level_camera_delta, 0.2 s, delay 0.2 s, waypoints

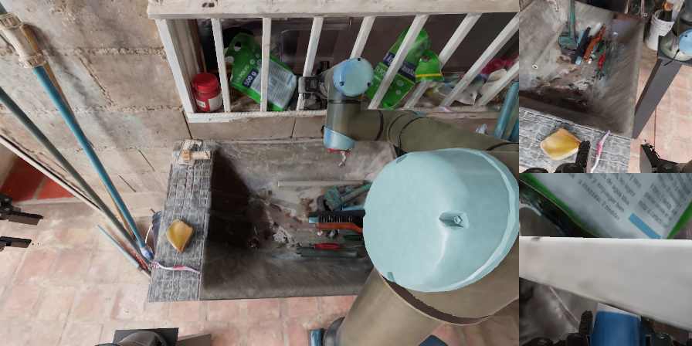R 196 535 661, -2 67 74, -6 -74 67, 36. L -392 411 133, 71 71 6, 23 -15 -96, 41. Camera 773, 1 85 52, 100 -1 0

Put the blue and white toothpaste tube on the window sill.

R498512508497499503465 L500500500501501500499
